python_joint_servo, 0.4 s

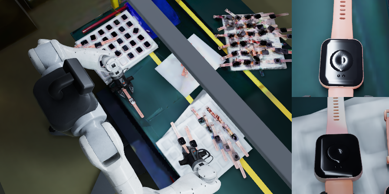R joints -95 -25 80 -71 17 -16 73, 309 -391 74, 12 62 -77, 98 -21 -2, 17. L joints 96 -45 -55 -112 13 24 -55, 227 64 26, 0 -57 -82, -100 0 0, 39. Camera 90 -350 1278, 16 26 -95, 83 -56 -1
right.servo_j([-1.656, -0.443, 1.398, -1.234, 0.297, -0.277, 1.283])
right.gripper.move(0.017)
left.servo_j([1.678, -0.791, -0.964, -1.949, 0.234, 0.419, -0.952])
left.gripper.move(0.039)

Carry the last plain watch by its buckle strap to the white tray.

right.servo_j([-1.636, -0.412, 1.394, -1.073, 0.342, -0.400, 1.313])
right.gripper.move(0.000)
left.gripper.move(0.040)
